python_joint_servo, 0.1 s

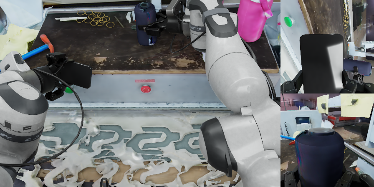R joints 18 40 -12 -70 95 121 -105, 824 77 418, 39 90 -21, 92 -40 -1, 72. L joints 9 -30 2 -145 -60 151 -15, 541 303 440, 77 -29 -57, 54 -20 82, 74. Camera -5 -3 1031, 61 10 -79, 6 -100 -8
right.servo_j([0.318, 0.695, -0.215, -1.218, 1.660, 2.110, -1.826])
right.gripper.move(0.072)
left.servo_j([0.152, -0.531, 0.037, -2.528, -1.042, 2.638, -0.255])
left.gripper.move(0.074)

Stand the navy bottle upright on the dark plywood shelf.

right.servo_j([0.314, 0.708, -0.209, -1.210, 1.674, 2.110, -1.849])
right.gripper.move(0.032)
left.gripper.move(0.034)
